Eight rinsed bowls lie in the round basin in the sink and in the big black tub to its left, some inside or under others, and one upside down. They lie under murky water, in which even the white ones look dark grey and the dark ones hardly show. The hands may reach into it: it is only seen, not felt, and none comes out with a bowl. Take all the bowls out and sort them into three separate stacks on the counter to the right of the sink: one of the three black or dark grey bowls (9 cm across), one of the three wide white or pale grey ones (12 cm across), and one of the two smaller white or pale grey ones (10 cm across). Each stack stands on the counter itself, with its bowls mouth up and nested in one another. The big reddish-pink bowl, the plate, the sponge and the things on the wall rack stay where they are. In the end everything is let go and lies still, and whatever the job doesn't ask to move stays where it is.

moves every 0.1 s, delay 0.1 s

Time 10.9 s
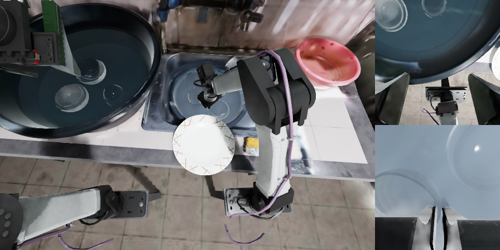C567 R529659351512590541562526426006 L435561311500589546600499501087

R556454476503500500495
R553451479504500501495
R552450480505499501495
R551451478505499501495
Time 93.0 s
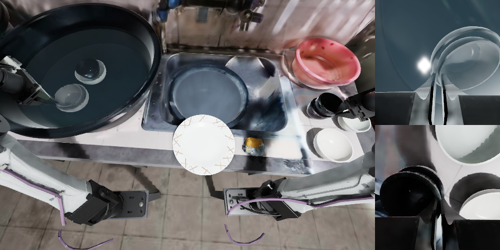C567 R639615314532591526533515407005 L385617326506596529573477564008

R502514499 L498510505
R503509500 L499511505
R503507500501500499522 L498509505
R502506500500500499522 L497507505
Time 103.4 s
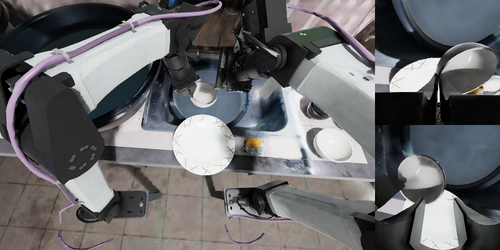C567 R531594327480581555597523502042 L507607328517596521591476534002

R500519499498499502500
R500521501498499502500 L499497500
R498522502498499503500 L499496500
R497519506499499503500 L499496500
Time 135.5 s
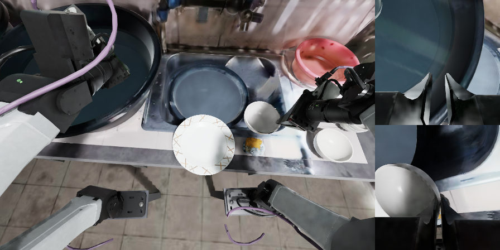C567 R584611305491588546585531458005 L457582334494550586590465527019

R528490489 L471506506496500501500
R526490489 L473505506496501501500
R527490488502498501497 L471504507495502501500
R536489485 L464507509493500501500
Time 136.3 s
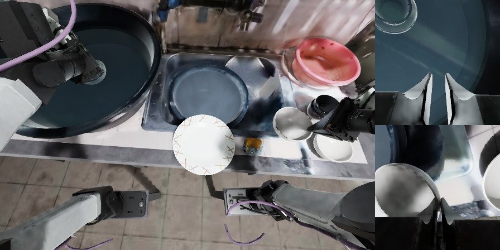C567 R606608298494588548585530456005 L435588340488559580587468537019

R525491487 L472510503493500501500
R523491488501499502497 L475510503492501501500
R524490487 L471511502492501500500
R534490484501501502497 L463513505491500500500
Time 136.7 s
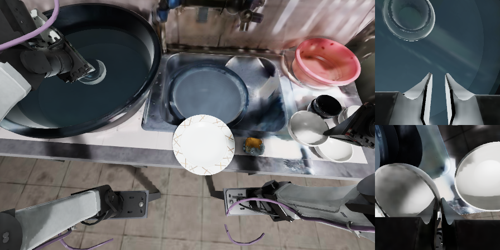C567 R617607294495588548584530455005 L425591343485564576586471541019

R524492486 L470512501492500500500
R522492486 L473513501491500500500
R523491486502500503497 L472512502491501500500
R533490483502501503497 L464514505491500500500
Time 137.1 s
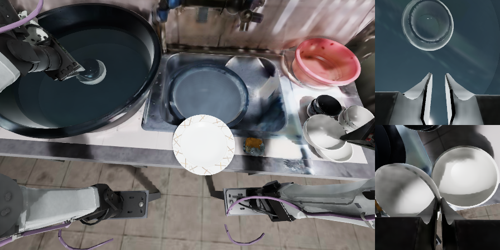C567 R628606290497588548584529453005 L414595345483568571585474546019

R522493486501501503497 L471514499492499499500
R518497488501500504497 L477518501492500499500
R513499489501500504497 L484518504493501499500
R517500488502501504497 L482519508494501499500
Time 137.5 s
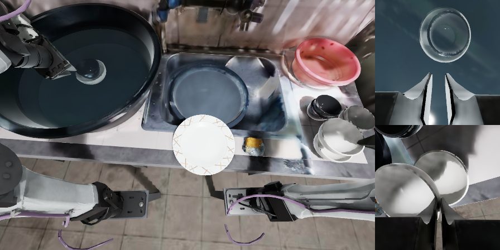C567 R638605286498587549583528453005 L404599348480572566584477550019

R515500488502502504497 L484519506494501499500
R510499491502501504497 L485515503495501499500
R504501495501501504497 L489511503497501499500
R500502497501501504497 L493509502
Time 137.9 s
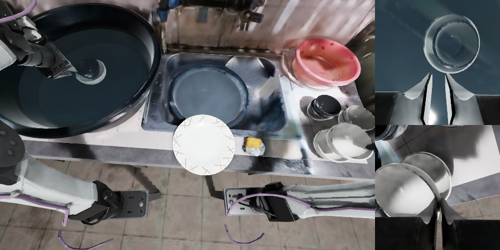C567 R645607283499587549583528452005 L400604352480575564584479551019

R498503497501501504497 L495509502
R499504497502501503497 L494508503
R500505496502501503497 L494507505
R501507496502501503497 L493506506
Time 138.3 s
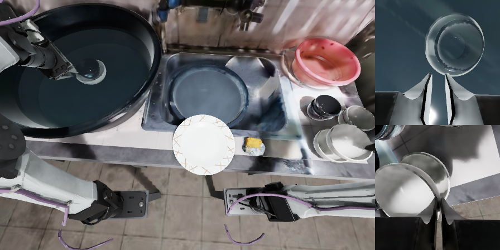C567 R645608283498587549583529452005 L400607353481576562583479551019

R501508497502501503497 L493505507
R500507498502501503497 L494503505
R498504498502502503497 L494501504
R497503498502502503497 L495499503
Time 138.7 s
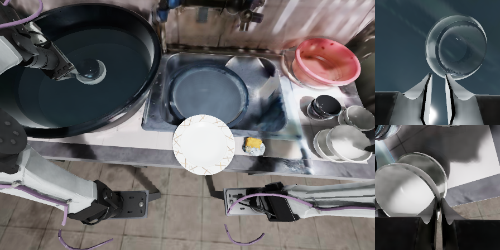C567 R646610282498587549583529452005 L399609354481577561583479551019

R497503498501502503497 L495499503
R497502498501502503497 L495499502
R497502498501502503497 L495499502
R497502498501502503497 L495499502
R497502497501502503497 L495499502
R497502497501502503497 L495499502
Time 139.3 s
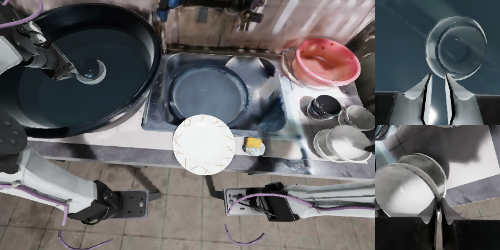C567 R646610282498587549583528452004 L399609354481576562583479551019

R496502497501502504497 L496500502
R496502498501502503497 L497501501
R496502498501502503497
R496502497501502504497
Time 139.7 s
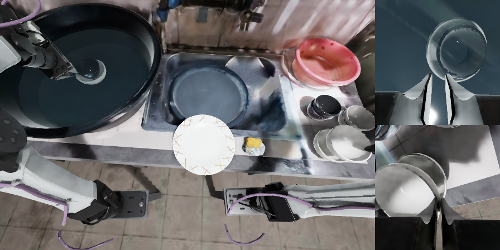C567 R646610282498587549583528452004 L398609354482576562584479550019

R496502497501502504497
R497502497501502503497
R497502498501502503497
R496502497501502504497
R496502498501502504497
R496502497501502503497
R496502497501502504497
R496502498501502504497
R497501498501502503497
R496501497501502503497
R496501498501502504497
R496502498501502504497
R500502500500502503497 L499502504501500499500
R503503502499501503497 L498505509502500498500
R504506503498502504497 L497509512502500498500
R504506503498502504497 L498510512
R502505502498502503497 L498509511
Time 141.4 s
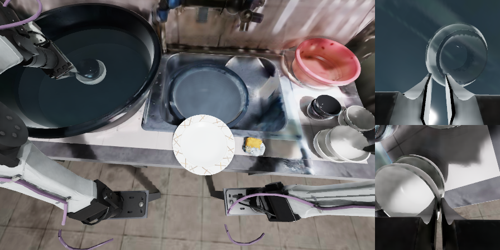C567 R647612283497587549583530452004 L397611357483576563584478549019

R501504502498503503497 L499506509502499498500
R501503502498503503497 L500504508
R500504502498502503497 L500504506
R499505501498502503497 L499505506
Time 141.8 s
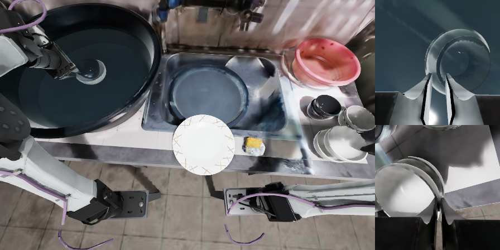C567 R647614283495588548582531452004 L396614359484575564584477549019

R498506501498502502497 L499507505500498499500
R498504501498502502497 L499505504
R497504500498502502497 L500503502
R496504499497502503497
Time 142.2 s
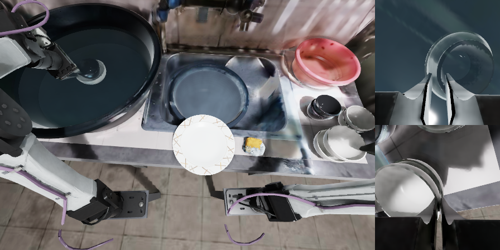C567 R648614284495587548582531452004 L396616360484576564584477549019

R495504499497502503497
R495504498497502503497
R495504498497502504497
R496504497497502503497
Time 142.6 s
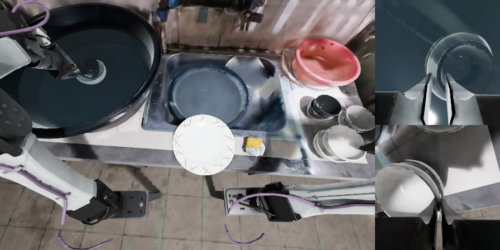C567 R648614284495587548582531452004 L396616361484575564584477549019

R495504497497502504497
R495504497497502504497
R495504497497502504497
R495504498497502503497
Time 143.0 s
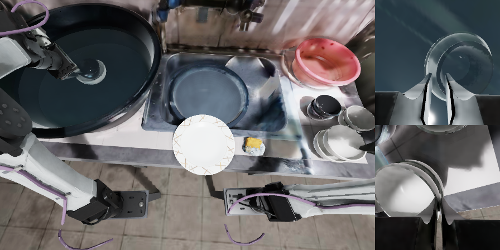C567 R648615284495588548582531452004 L396616361484575564583476550019

R495504497497502504497
R496503498498502503497
R496503498498502503497
R496502498498502503497
R496503498498502503497
R496503498498502503497
R496503498498501503497
R496502498498501503497
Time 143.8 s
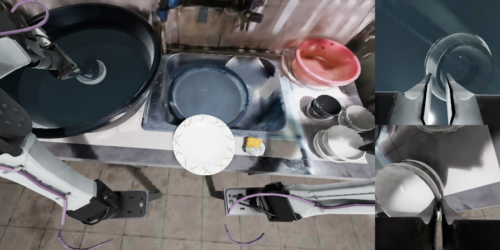C567 R648615284495588548582531451004 L396616361484575564583476550019

R496502498498501503497
R496502498498501503497
R496502498498501502497
R496502498498501502497
R496501498498501502497
R496501498498501502497
R496501498498501502497
R499504499499501501497 L500500500500501500489
R502507500499501500497 L500500500500501500489
R502511500 L500502502500500500494
R501515500 L500503504500499499500
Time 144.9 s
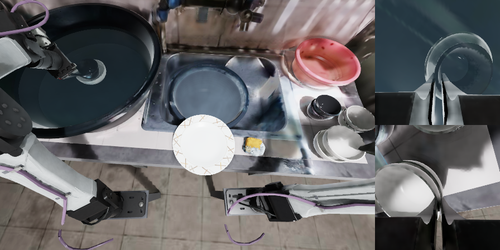C567 R648615284496588548582530451005 L396616361483575563583476550008

R499516499 L500505505
R499514499 L499508506
R501510500 L499509503
R501506500 L500507502
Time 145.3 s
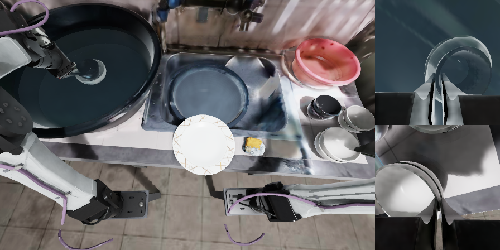C567 R648619284495588547582531451004 L395616362483575564583476550008

R501505500499501500522 L501505501500500499492
R500505500499501500522 L501504501500500499492
R500504499499501500518 L501504501
R499504499 L501504501
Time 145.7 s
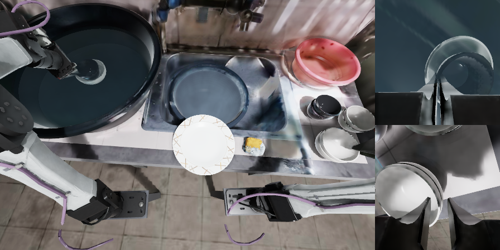C567 R648619284496588548582530451025 L395616362483575564583476551002

R499504499 L501504501
R499504499 L501504501
R499504499 L501504501
R499503499 L501504501
R498504499 L501504500
R496495496499501502500 L502504500
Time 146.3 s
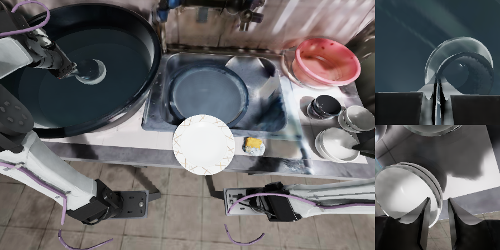C567 R648619284496588548582530451026 L395617362483575564583476551002

R493486494498501504500 L502504499
R493470490498500503500 L501494495
R493455488 L501485492499501500498
R485455491 L506473485500503501498
